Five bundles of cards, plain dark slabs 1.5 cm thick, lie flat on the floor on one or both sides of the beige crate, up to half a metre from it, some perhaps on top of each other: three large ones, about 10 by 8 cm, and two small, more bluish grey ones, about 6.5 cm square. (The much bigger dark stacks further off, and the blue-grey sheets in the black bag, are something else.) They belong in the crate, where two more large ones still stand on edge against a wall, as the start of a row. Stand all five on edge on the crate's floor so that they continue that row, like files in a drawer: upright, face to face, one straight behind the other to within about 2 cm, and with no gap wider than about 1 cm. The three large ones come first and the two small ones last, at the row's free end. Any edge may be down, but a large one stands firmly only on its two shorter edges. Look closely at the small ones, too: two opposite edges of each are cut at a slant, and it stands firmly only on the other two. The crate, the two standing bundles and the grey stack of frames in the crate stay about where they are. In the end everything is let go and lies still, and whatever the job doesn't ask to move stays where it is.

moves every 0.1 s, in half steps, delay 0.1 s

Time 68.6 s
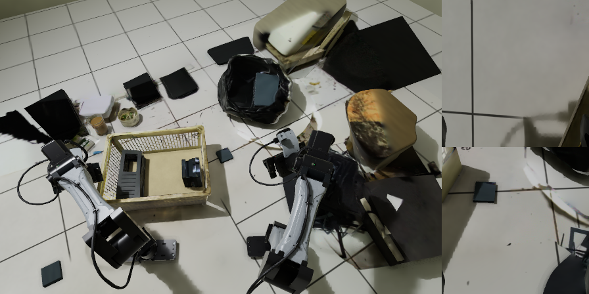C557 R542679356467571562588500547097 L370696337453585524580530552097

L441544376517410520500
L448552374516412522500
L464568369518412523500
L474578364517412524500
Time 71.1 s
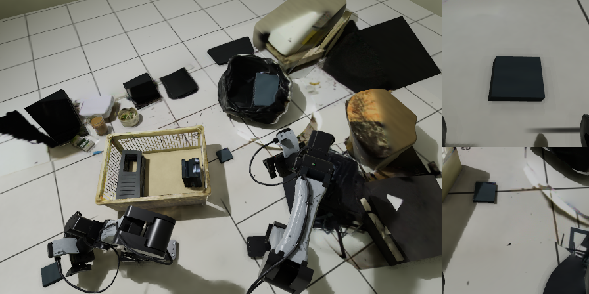C557 R542679356467571562588499547097 L363731275427551454448502585097

L420542453502500486492
L421548477505512491494
L437560501504522493500
L450538518503524505500
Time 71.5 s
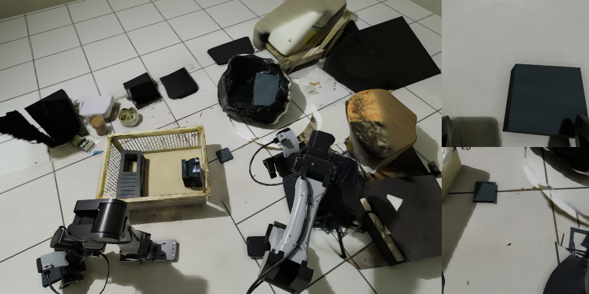C557 R542679356467571562588499547097 L352738267430553452444503583088

L460526521499522508500
L481524521500518500500
L495524517500514494500
L496514513502510494500
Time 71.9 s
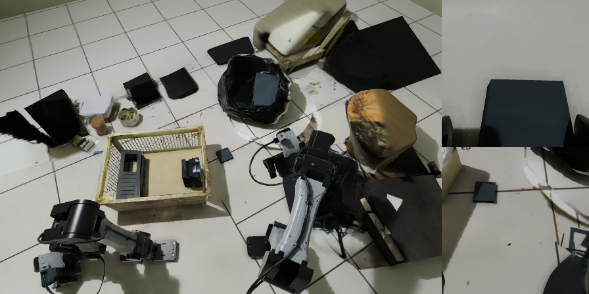C557 R542679356467571562588499547097 L348740269425549456450500586088

L496512511501508496500
L496510511501508496500
L497510510501506496500
L498508508501506496500
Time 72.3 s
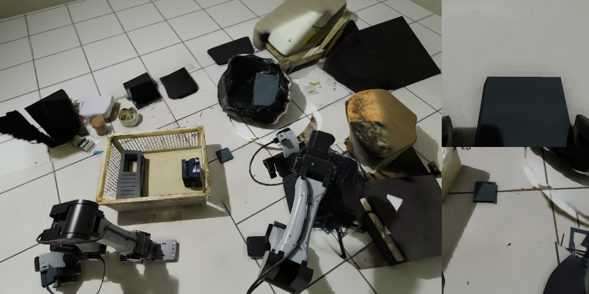C557 R542679356467571562588499547097 L348741269424550457451501587088

L498506506
L497502503
hold
hold
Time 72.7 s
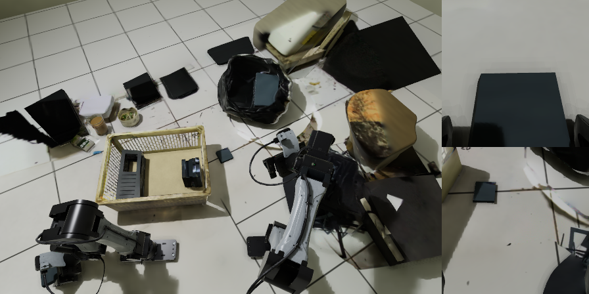C557 R542679356467571562588499547097 L348742270424551459453501588088

hold
L496498499
L496498499
L496498499
L496498499
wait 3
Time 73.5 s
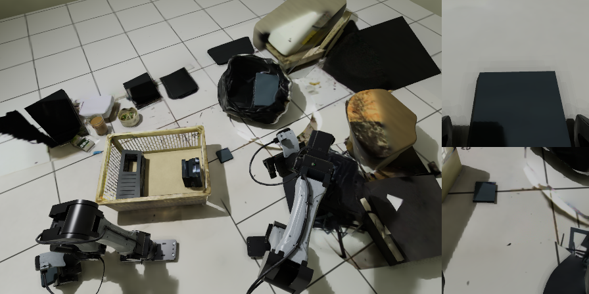C557 R542679356467571562588499547097 L347742270424551459453501588088

R483506526489492501500 L498498499499498502460
R465512552479486502500 L500498500499498502460
R444522583467488498500 L500498500499498502482
R436538601460496494500 L500498500500500500482
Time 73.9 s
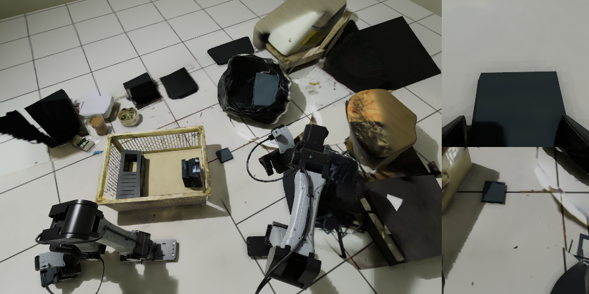C557 R536681362460575552582505556097 L347742270424551459453501588067

R430548601462508488500 L494474500500500506482
R427548596468516481500 L487452500500500513490
R421550584474520477500 L477404499500500521490
R414554578478522476500 L465364499500500527490
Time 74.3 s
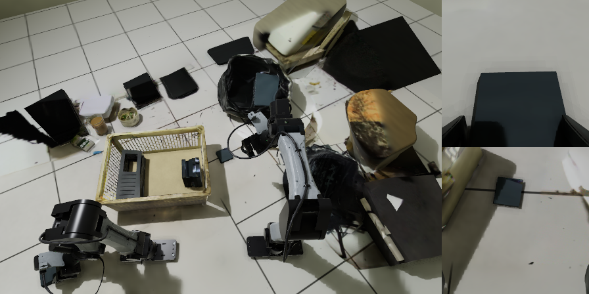C557 R520691378464587533580511558097 L347738270424551459453501588067

R410558566483522474500 L452350520503506524490
R405560560488522473500 L447358542507512517490
R422552548495524477500 L443382580517522505490
R438542541500526479500 L434394613525530502490
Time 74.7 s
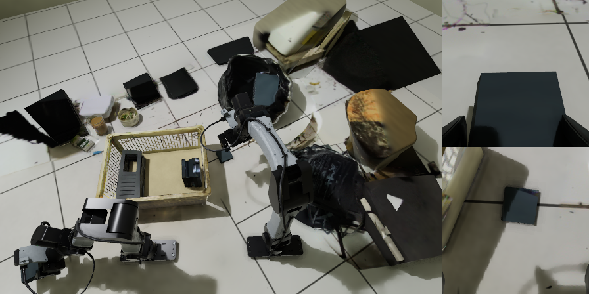C557 R502702386476594525583507555097 L341719274422551463456499590067

R475518532505526485500 L439392638532534500490
R498502531507524490500 L452388649538534500490
R509494526507520492500 L476386652541532496490
R507494523506514496500 L495386654542532493490
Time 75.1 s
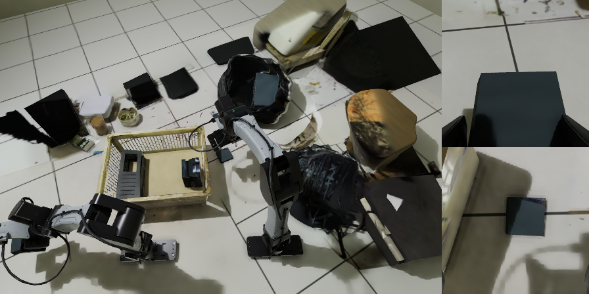C557 R498705388483595527588502548097 L334705296423562485473489596067

R503496518504510495500 L520392653542530486490
R501498515503506497500 L537398653543530484490
R501498515503506497500 L559414651541528477490
R500500513503504497500 L574428648541528471490
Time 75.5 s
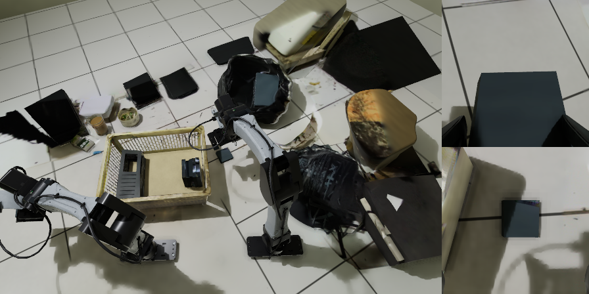C557 R499705389484595528589501546097 L339692316429571506485477596067

R501500509 L593442643537526464490
R500500506 L605450639536526461490
R499498504 L617462632533524456490
L628472625530522453490
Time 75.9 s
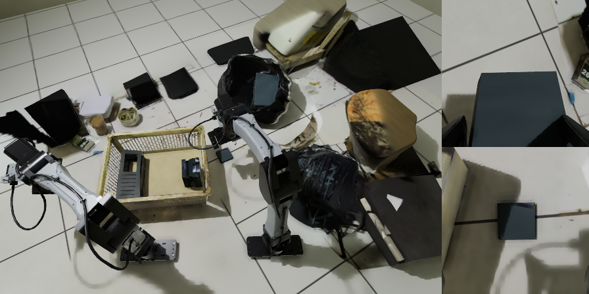C557 R499705390486595529590499544097 L357683340452583528495466594067

L639482616523518447490
L645490610518518445490
L654498598513514441490
L659504587507512439490
